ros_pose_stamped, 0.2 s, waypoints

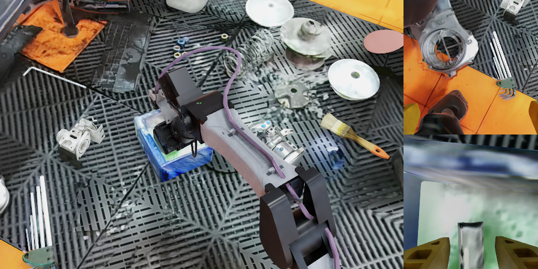R 520 -12 38, 37 24 -90, 52 -85 -1, 38. L 269 354 309, 46 -1 -89, -1 -100 1, 94. Camera 5 -12 854, 54 -7 -84, -4 -100 5
right_pose: {position: {x: 0.5203, y: -0.0118, z: 0.0380}, orientation: {x: -0.938, y: -0.264, z: -0.215, w: 0.067}}
right_gripper: {position: 0.0378}
left_pose: {position: {x: 0.2689, y: 0.3536, z: 0.3091}, orientation: {x: 0.972, y: -0.003, z: 0.236, w: 0.007}}
left_gripper: {position: 0.0944}

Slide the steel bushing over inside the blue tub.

right_pose: {position: {x: 0.5171, y: -0.0103, z: 0.0291}, orientation: {x: -0.940, y: -0.265, z: -0.204, w: 0.062}}
right_gripper: {position: 0.0365}
